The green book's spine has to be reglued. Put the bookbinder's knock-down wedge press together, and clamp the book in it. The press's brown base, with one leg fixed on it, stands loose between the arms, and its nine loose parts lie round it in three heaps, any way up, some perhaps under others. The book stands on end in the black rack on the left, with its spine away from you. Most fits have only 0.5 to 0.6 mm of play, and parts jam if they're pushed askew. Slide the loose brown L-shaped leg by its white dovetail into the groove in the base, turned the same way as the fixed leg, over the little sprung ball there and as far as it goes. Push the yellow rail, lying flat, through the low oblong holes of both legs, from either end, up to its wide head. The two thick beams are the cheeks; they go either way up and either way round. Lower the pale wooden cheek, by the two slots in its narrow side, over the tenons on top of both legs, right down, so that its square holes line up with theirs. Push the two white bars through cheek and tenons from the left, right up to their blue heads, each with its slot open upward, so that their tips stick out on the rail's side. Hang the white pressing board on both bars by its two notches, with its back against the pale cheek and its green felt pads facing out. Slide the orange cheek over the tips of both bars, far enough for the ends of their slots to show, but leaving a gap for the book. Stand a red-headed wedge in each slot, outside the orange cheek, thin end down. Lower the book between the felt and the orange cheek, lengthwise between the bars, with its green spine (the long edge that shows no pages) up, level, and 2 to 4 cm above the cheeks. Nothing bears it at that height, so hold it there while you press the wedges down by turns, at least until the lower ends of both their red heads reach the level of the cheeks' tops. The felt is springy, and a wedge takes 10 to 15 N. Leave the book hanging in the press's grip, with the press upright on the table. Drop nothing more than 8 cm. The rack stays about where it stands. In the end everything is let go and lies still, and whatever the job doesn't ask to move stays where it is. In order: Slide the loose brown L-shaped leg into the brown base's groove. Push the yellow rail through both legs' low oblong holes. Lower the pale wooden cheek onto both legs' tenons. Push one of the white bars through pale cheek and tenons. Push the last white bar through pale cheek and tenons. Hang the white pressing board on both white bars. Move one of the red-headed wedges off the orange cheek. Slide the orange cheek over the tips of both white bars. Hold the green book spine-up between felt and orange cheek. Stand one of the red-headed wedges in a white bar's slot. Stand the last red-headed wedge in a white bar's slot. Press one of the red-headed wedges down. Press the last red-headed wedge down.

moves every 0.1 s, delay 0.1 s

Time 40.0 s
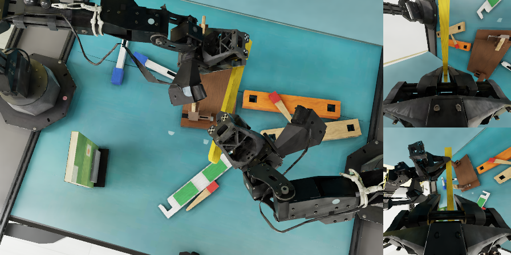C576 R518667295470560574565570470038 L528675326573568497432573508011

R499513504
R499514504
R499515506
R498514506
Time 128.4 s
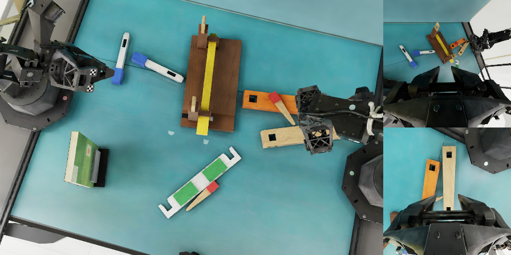C576 R575722305525597506515502401063 L460672322571566525566451442033

R505517497497503497500
R505515496497503497500
R504511497498502497500
R503510497498502497500
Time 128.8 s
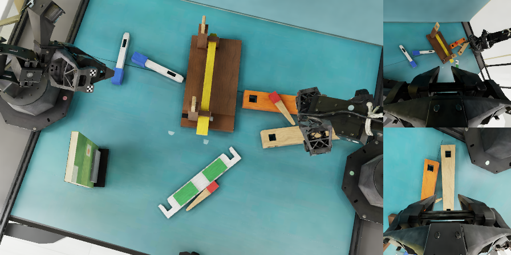C576 R576724305524597505513502401063 L460672322571566524566451442033

R503508497498502497500
R503508497497502497500
R503508497497502497500
R503507498498501498500
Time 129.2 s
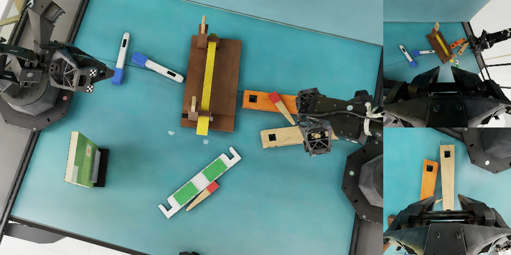C576 R576725304525597505512501401063 L460672322571566525566451442033

R502504499
R501502499
hold
hold
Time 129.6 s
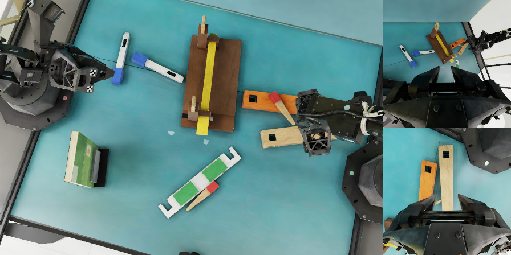C576 R577727304527596503511500401063 L460672322571566525566451442033

hold
R503511501
R505519502
R506522502
R504514501
R503511501
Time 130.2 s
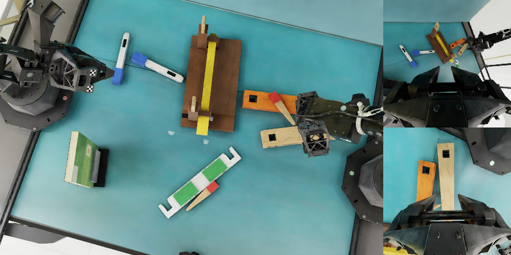C576 R578732304527596502511499401063 L460672322571566525566451442033

R504511500
R504511500
R503510500
R503508500
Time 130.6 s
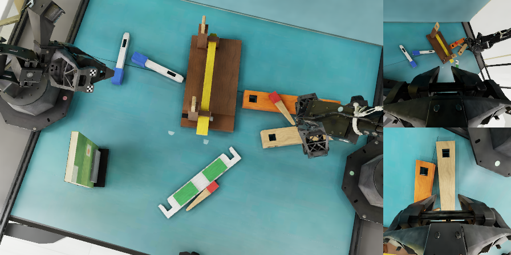C576 R579736304527596502511499401063 L460672322571566525566451442033

R502508500
R503508501
R503508501
R502505501
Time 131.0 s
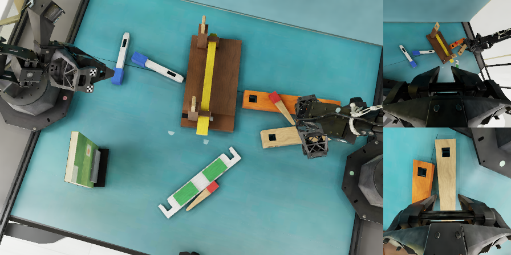C576 R580739305526596502511500401063 L460672322571566525566451442033

R501502500
hold
hold
hold
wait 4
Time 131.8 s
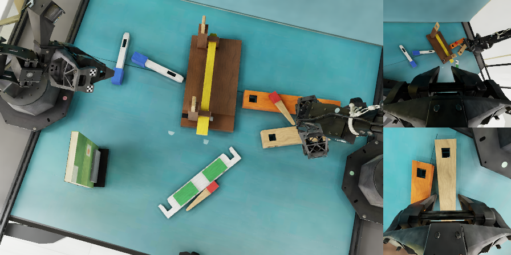C576 R580740305527596503511500401063 L460672322571566525566451442033

R499500500500500500460
R500500500500500500460
R499500500500500500460
R500500500500500500460
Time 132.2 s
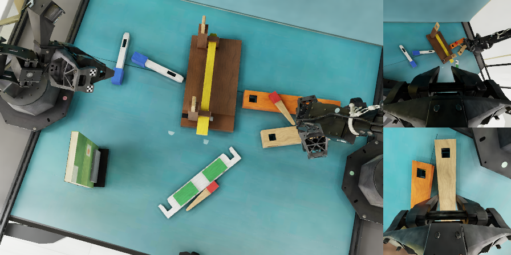C576 R580740305527596503511500401044 L460672322571566524566451442033

R499500500500500500460
R499500500500500500460
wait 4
R500489500
R500479500
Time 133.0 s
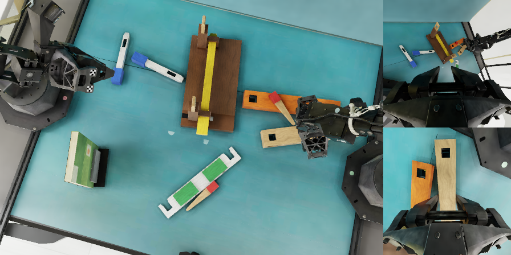C576 R581740304527596502511499401044 L460672322571566524566451442033

R497465502
R493456504501499502490
R481456514504495508490
R469458522507492513490
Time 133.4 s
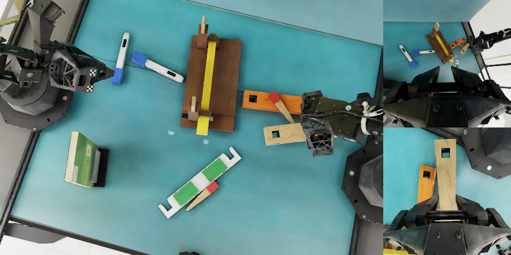C576 R580729305527596503511500401044 L460672322571566524566451442033

R464469527509491515490
R463477529510490516490
R472486523508493512490
R471488523508492512490
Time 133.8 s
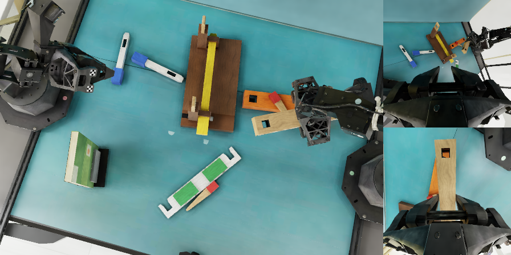C576 R569720312511599513521510403044 L460672322571566524566451442033

R467487526509491514490
R472489522508493512490
R471489524509492512490
R467488525511491513490
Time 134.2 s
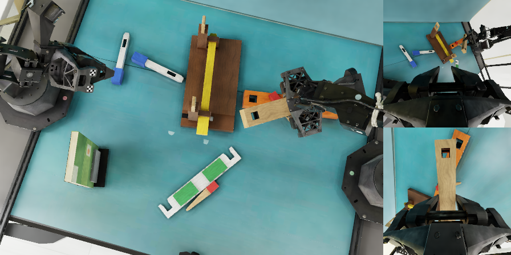C576 R561718317498598520526520406044 L460672322571566524566451442033

R472489522509492511490
R471487522510492512490
R467486525512490513490
R472487521510492511490
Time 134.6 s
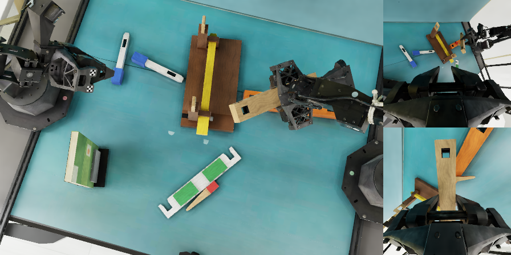C576 R551716323482594529533534412044 L460672322571566524566451442033

R471486521510492511490
R466483524512490513490
R474485520510493510490
R472482519511492511490
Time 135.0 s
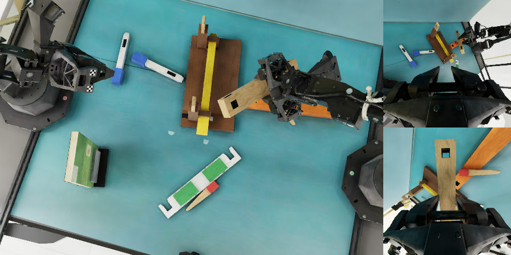C576 R542713329468588536536546419044 L460672322571566524566451442033

R468479521513490513490
R462476523516488516490
R463474524516489517490
R463472521516489516490
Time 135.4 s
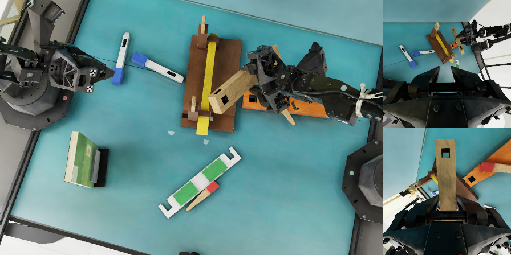C576 R533710334452577542538561430044 L460672322571566524566451442033

R464470519517489516490
R466468517517490517490
R467467516517490517490
R469466515517489517490
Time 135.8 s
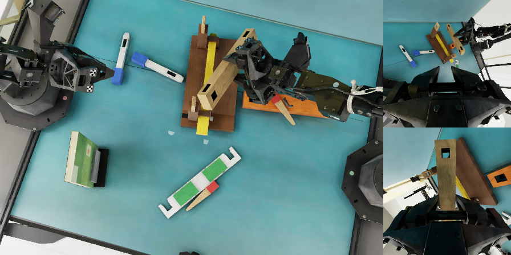C576 R522704338435561546534577446044 L460672322571566524566451442033

R470464513519488516490
R473464510519489516490
R474464508519489516490
R477464507519491517490
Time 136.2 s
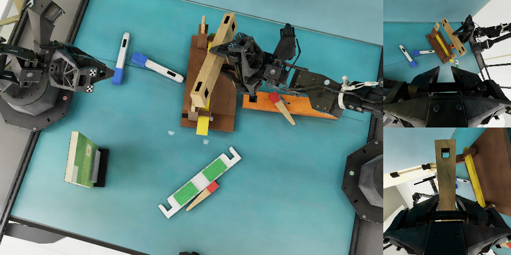C576 R514698340422543546527589462044 L460672322571566524566451442033

R480464506519491517490
R482465504519492518490
R485467503519492518490
R490479503516494515490
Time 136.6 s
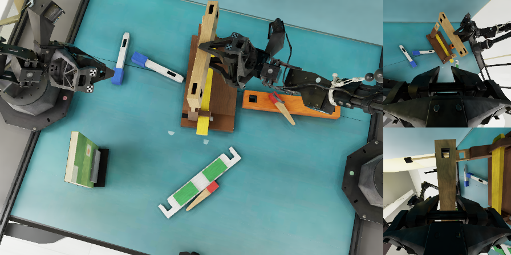C576 R507691340411518541513598484044 L460672322571566524566451442033

R494489503512497511490
R497495504508498508490
R499493504506499506490
R500493504505500504490
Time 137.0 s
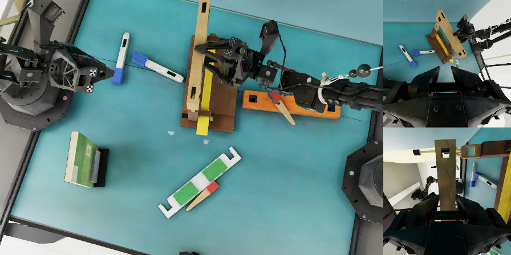C576 R504691340407506538504600494044 L460672322571566524566451442033

R501493503504501504490
R501495503503501503490
R501496503503501503490
R501497501504500502490
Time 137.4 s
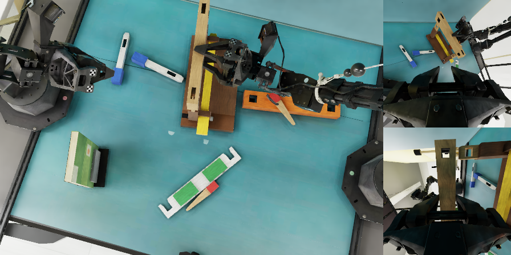C576 R504693340407504538502600495044 L460672322571566524566451442033

R501495501504500502490
R501492501503500503490
R502491502503501503490
R501490502503501503490
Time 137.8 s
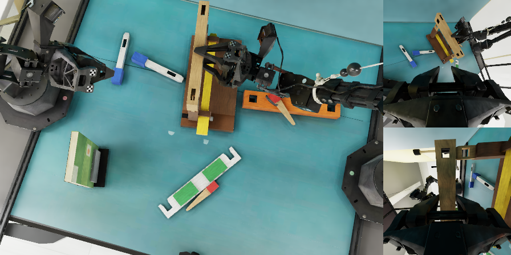C576 R504695340407504538502600495044 L460672322571566524566451442033

R501490501503500502490
R501490501503500502490
R501490502503500502490
R502492502
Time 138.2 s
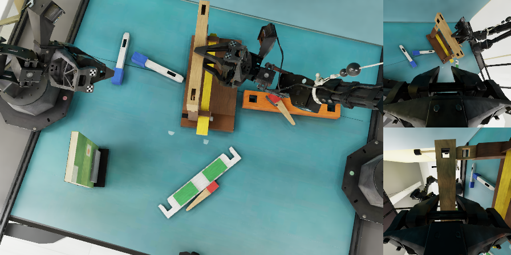C576 R504694340407503538501600496044 L460672322571566524566451442033

R501492502
R500494500
R500494500
R499497499
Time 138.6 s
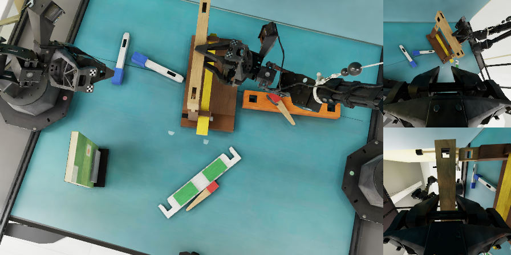C576 R505693341407502538501600497044 L460672322571566524566451442033

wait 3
R499500499
R500502499
R500505499499500500490
R500507499
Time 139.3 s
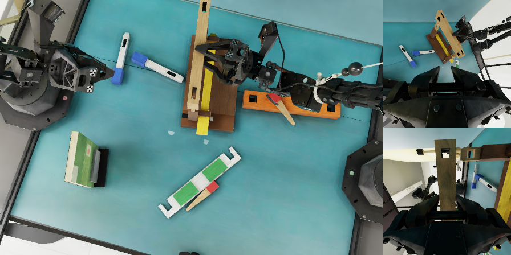C576 R505692341407500538500600498044 L460672322571566524566451442033

R500508499
R500508498
R499508499
R499509498
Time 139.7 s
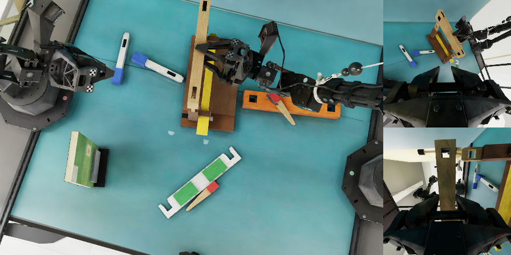C576 R505692341407499538499600498044 L460672322571566524566451442033

R499509498
R499510498
R500508498
R500505499
R500504498
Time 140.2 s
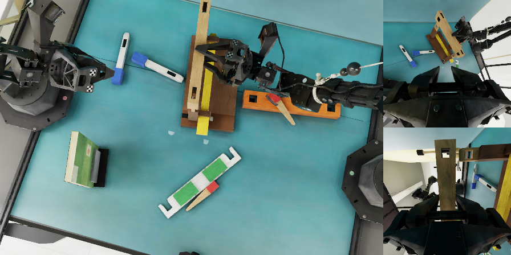C576 R505693341408500538499600497044 L460672322571566524566451442033

R499502499
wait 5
R499500498
hold
hold
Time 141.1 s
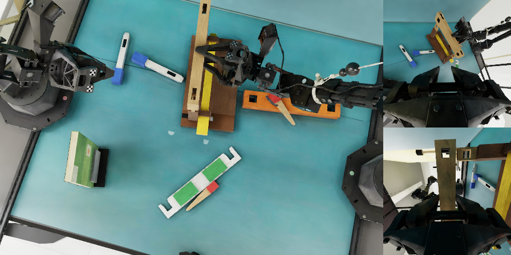C576 R505694340408501538500600497044 L460672322571566524566451442033

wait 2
R500501500
R499502500
R500502500
R501503501
R500503501
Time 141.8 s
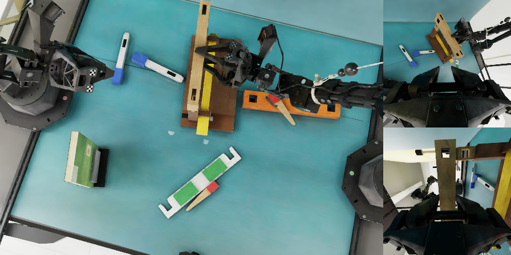C576 R505695340407501538500600497044 L460672322571566524566451442033

R500505500
R500505500
R500506500
R500505500
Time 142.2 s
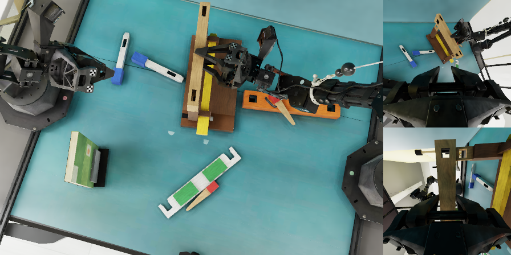C576 R504696340407501538500600497044 L460672322571566524566451442033

R501504500
hold
hold
hold
